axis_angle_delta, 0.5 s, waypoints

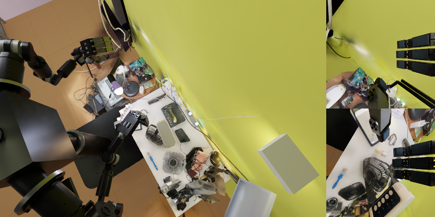R 326 -72 157, 16 -30 -94, -96 16 -21, 40, tips -110 -65 131, -107 -110 130, -83 -128 131, -60 -148 125. L 417 444 295, 78 2 -63, 63 0 78, 65, tips -112 58 136, -123 130 137, -98 150 137, -75 170 130. Camera 393 -329 1278, 13 22 -97, 85 -52 0

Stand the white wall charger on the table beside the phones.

right position: -1.1 -3.9 4.3; rotation: 0.45 -0.89 0.01 2.7; gripper: 3.9; thumb: 0.0 0.0 0.0; index: 0.0 0.0 0.0; middle: 0.0 0.0 0.0; ring: 0.0 0.0 0.0
left rotation: 0.79 -0.24 0.56 0.1; gripper: 6.4; thumb: 0.0 0.0 0.0; index: -0.1 0.1 0.0; middle: -0.1 0.1 0.0; ring: 0.0 0.0 0.0
